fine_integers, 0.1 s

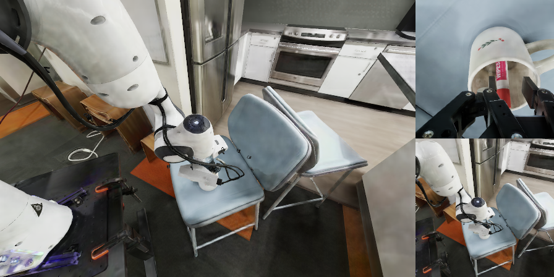R 542 21 108, 14 15 -98, -71 71 1, 38. Camera 390 -323 695, 30 64 -71, 90 -44 -1
54249,2107,10810,-11279,27293,1252,3778

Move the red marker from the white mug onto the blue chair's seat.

55056,2380,9197,-11405,27174,1283,3764
